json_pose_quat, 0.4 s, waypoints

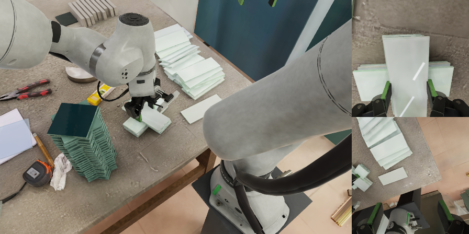R 299 -587 322, 2 15 -99, -44 -89 -15, 91. L 355 -223 37, 0 3 -100, -31 95 3, 61. Camera -122 -1 710, 48 -35 -80, -59 -81 1
{"right": {"position": [0.299, -0.587, 0.322], "rotation": [0.078, -0.971, 0.224, 0.007], "gripper": 0.091}, "left": {"position": [0.355, -0.223, 0.037], "rotation": [0.000, -0.158, 0.987, 0.013], "gripper": 0.061}}

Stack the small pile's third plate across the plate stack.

{"left": {"position": [0.357, -0.229, 0.036], "rotation": [-0.002, -0.155, 0.988, 0.002], "gripper": 0.021}}
